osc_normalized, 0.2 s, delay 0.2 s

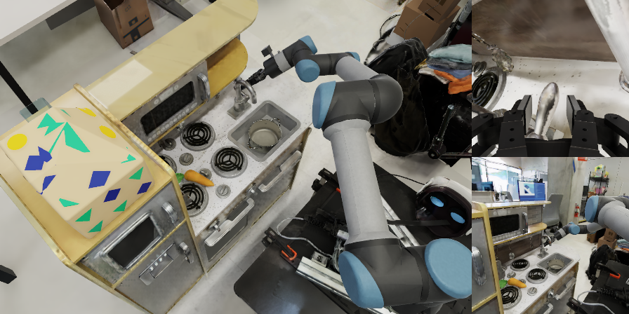R 848 -269 135, 44 72 -53, 44 -69 -57, 34. Camera 181 439 1226, 36 -36 -86, -71 -71 0

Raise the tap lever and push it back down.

[0.017, 0.029, -0.022, 0.000, 0.000, 0.000, 0.21]
